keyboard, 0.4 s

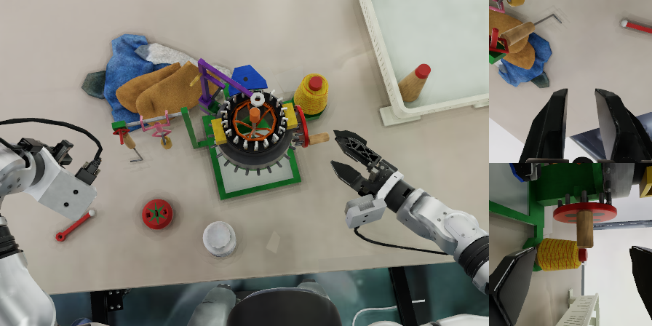R 157 790 230, -73 21 65, -6 -97 25, 73. L -266 701 187, 6 96 27, -61 25 -76, 22. Camera 927, 0 96 26, 100 0 0

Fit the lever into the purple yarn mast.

L> a31 f32 s12 k5 q15 l2
